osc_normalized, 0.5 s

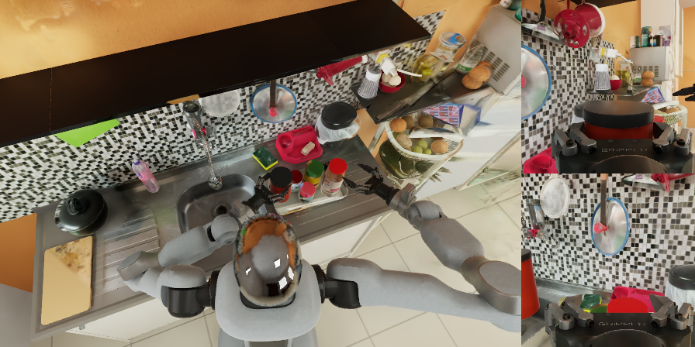R 429 -348 278, 77 61 -20, 62 -78 0, 89. L 419 -87 271, 67 -75 2, -75 -67 -1, 83. Camera -177 11 1243, 54 -1 -84, -5 -100 -2

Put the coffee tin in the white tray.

[0.000, 0.000, 0.000, 0.000, 0.000, 0.000, -0.75, 0.122, -0.106, -0.114, 0.009, 0.023, 0.110, -0.30]
